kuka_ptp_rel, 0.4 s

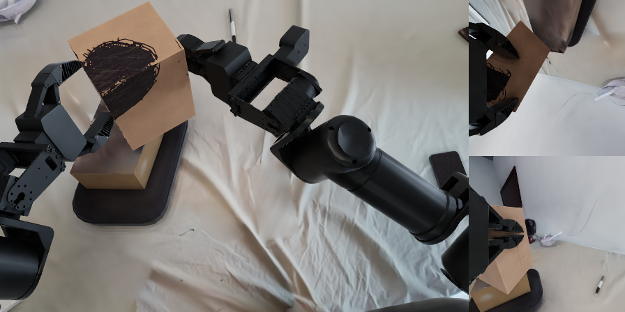R joints -30 -22 42 -106 -125 -12 -31, 588 38 352, 77 59 -25, -24 -9 -97, 5. L joints -12 53 -20 -121 164 -13 26, 550 179 344, 78 -54 -31, 47 17 87, 92. Camera 151 45 904, 37 -9 -92, -23 -97 0

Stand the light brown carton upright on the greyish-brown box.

R: PTP_REL {A1 -1.57, A2 5.25, A3 3.61, A4 3.34, A5 3.11, A6 -1.85, A7 0.27}
R: GRIP(4.7)
L: PTP_REL {A1 7.78, A2 0.82, A3 9.93, A4 2.57, A5 1.31, A6 6.94, A7 1.09}
L: GRIP(90.2)
